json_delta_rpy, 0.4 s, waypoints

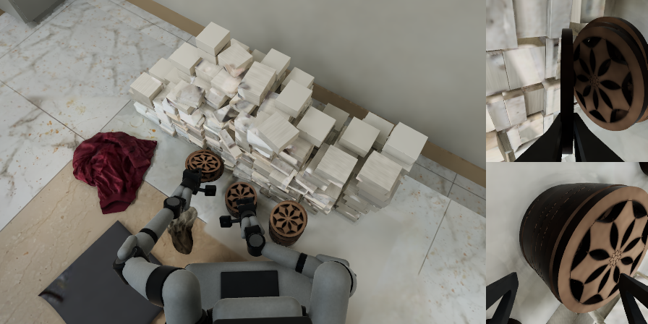R 405 7 90, 55 9 -83, 82 15 56, 88. L 561 196 146, 80 -31 -51, -47 19 -86, 9. Camera 44 42 1382, 41 -2 -91, -2 -100 1

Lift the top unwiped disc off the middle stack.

{"right": {"position": {"x": -1.8, "y": 2.2, "z": -22.0}, "rotation": {"roll": 0.2, "pitch": 0.1, "yaw": 0.2}, "grip": 1.00}, "left": {"position": {"x": 1.5, "y": 1.6, "z": -6.1}, "rotation": {"roll": 0.2, "pitch": 0.4, "yaw": 0.2}, "grip": 0.39}}
